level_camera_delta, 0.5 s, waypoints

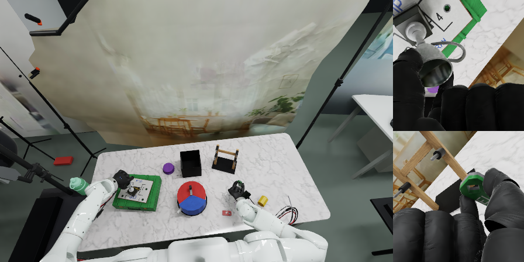R 250 1196 497, 57 35 75, 82 -29 -49, 27, tips 4 -117 200, 3 -157 198, -9 -122 125, 3 -126 100, 12 -120 79. L -458 1071 451, -1 100 -1, 18 1 98, 36, tips -25 116 220, -21 161 201, -22 124 120, -8 125 110, 5 126 101. Camera 1296, -2 78 62, 100 3 0

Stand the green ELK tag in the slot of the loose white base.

R516507499498503502483t500500500i500499500 L540479543510500497464i500500500
